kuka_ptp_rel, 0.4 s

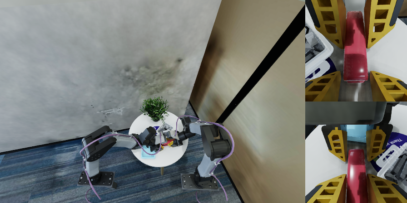R joints 9 102 45 -36 -54 -93, 226 -138 35, -16 80 -58, 98 19 -1, 26. L joints -55 111 51 14 17 16, 217 -89 16, 13 -71 -69, -98 -19 1, 39. Camera -110 -50 884, 64 3 -77, 3 -100 -2

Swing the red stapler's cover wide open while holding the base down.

R: PTP_REL {A1 -0.01, A2 -0.01, A3 0.00, A4 0.03, A5 -0.14, A6 0.00}
R: GRIP(23.6)
L: PTP_REL {A1 -0.01, A2 0.12, A3 -0.11, A4 0.30, A5 -0.05, A6 -0.02}
L: GRIP(14.6)
